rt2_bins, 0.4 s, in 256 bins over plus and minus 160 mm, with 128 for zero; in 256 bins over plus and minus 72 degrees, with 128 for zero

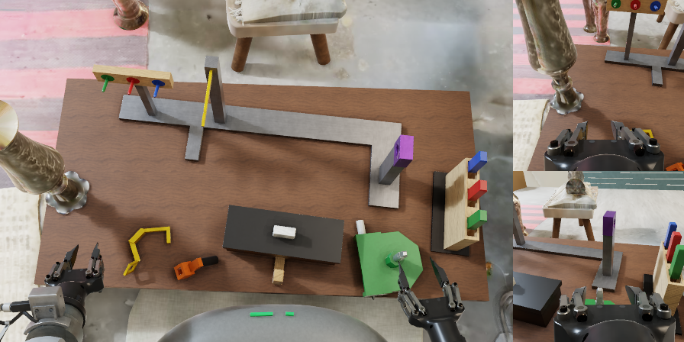R 287 -253 291, 88 16 -45, 18 -98 1, 58. L 291 351 307, 69 11 -71, 14 -99 -2, 34. Camera 135 35 1289, 31 1 -95, 4 -100 0

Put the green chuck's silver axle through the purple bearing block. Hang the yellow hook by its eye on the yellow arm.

0 117 130 74 129 125 126 102 138 102 72 131 137 148 170
